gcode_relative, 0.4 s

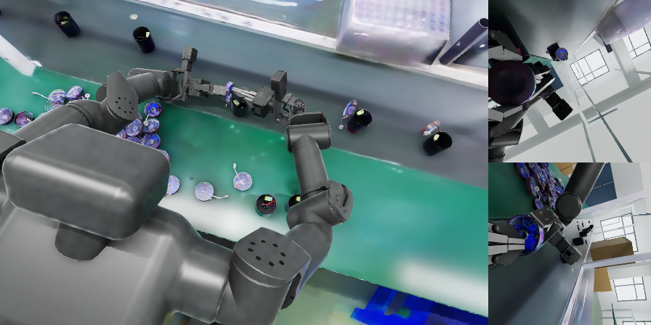R 509 -11 87, 12 97 -19, 97 -16 -21, 2. L 499 17 91, 9 -98 20, -48 14 87, 60. Camera 54 -190 921, 28 9 -96, 34 -94 1

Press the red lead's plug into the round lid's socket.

T1 G91 G1 X0.3 Y-8.7 Z-0.7 A0.0 B0.0 C0.0 S0.0
T2 G91 G1 X-1.0 Y-0.5 Z0.2 A0.0 B0.0 C0.0 S18.7
